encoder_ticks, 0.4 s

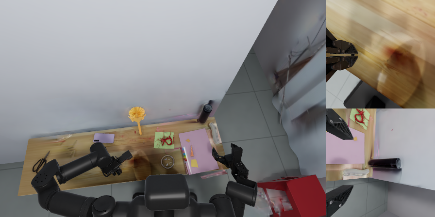R joints 25 -11 -32 -156 -3 72 42, 373 -332 218, 79 22 -57, 26 -97 -1, 108. L joints 123 103 98 -131 89 75 24, 221 307 49, -1 0 -100, -77 -64 0, 7. Camera 52 -4 1353, 44 3 -90, 4 -100 -1
2331,1924,1680,273,2010,2870,2531,108,3442,3221,3162,556,3057,2897,2317,7

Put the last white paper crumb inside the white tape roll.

2331,1924,1680,273,2010,2870,2531,108,3414,3376,3158,637,3341,2906,2609,3
